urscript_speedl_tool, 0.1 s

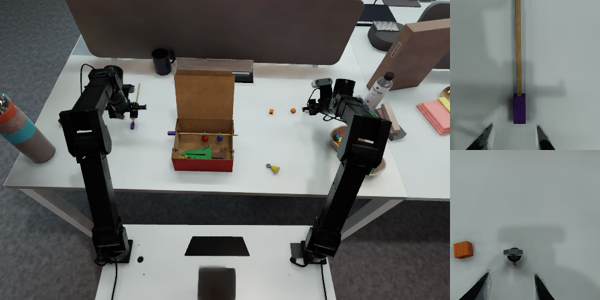R 382 802 732, -13 72 68, 98 0 19, 33. L -353 816 663, -1 98 20, 100 0 5, 31. Camera 871, 2 84 54, 100 -3 0

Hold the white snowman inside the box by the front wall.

speedl(in_tool([-0.001, -0.004, 0.002, 0.00, 0.00, 0.00]), a=5) # right
rq_move(157) # right
speedl(in_tool([0.000, 0.000, 0.000, 0.00, 0.00, 0.00]), a=5) # left
rq_move(167) # left
